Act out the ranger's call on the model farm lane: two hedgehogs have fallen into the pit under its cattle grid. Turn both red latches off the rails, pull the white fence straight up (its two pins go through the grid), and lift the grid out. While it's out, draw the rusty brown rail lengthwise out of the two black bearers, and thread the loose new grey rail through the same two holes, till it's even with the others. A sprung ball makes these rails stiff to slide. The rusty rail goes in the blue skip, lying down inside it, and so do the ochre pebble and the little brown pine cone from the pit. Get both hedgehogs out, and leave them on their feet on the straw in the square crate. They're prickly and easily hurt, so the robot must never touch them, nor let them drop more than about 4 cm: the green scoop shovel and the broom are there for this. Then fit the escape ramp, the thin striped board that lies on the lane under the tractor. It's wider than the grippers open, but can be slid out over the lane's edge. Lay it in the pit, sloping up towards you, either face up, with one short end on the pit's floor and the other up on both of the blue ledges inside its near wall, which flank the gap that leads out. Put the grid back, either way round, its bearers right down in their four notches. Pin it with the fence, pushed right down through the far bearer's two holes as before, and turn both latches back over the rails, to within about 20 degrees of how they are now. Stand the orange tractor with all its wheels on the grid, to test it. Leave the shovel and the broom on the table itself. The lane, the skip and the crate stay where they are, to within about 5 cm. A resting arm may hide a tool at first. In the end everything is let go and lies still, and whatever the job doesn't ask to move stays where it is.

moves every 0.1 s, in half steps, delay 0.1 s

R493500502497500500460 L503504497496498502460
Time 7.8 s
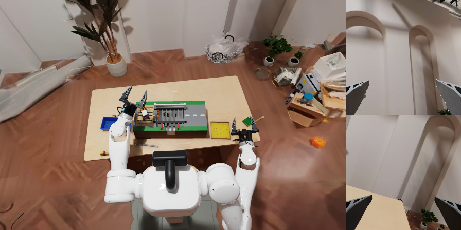C559 R596760405502493600594465495083e566764266 L445723434538466586592506461084e422772304

R488500505493502502460 L506508492492498501460
R474496509489502504460 L514516483485496503460
R465496510485500505478 L519524477478494505477
R454492514481500507491 L526526470472494505490
R449490517478502507500 L527528465469494505500
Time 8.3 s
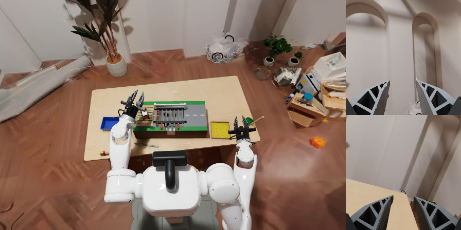C559 R591761407504505600595468497029e567764267 L448727431535480591594503465030e423773300

R440486517478502507500 L530528462469494505500
R439488519476502506500 L531530463468492504500
R438486521475502508500 L531528463468492504500
R438486521477502509500 L531526463469492505500
R438484518477502509500 L530524465469492505500
